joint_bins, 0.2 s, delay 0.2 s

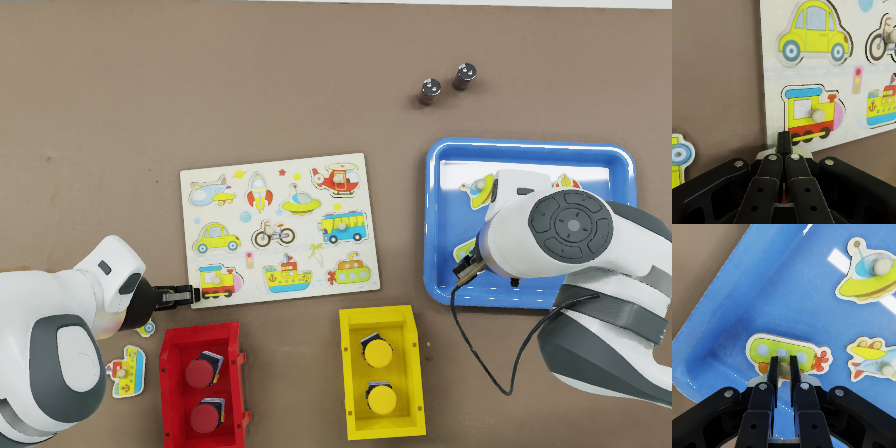R joints -61 68 93 -125 -72 99 27, 494 -235 43, 2 -1 -100, 62 -79 2, 12. L joints -29 -3 3 -148 -52 151 18, 429 207 19, 7 -45 -89, 9 -89 45, 1. Camera 423 -11 867, 14 0 -99, 0 -100 1

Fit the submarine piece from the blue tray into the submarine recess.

131 129 131 130 128 126 102 0 128 128 128 128 128 128 128 1
